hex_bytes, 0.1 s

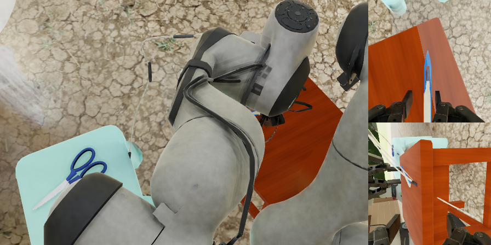R 345 1089 531, -71 44 -55, 35 90 26, 72. L 161 1076 463, -4 100 -1, -27 0 96, 38. Camera 1432, 0 93 38, 100 0 0

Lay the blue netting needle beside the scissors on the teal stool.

8008008008008008002F77FA7FE8008097F77FE923
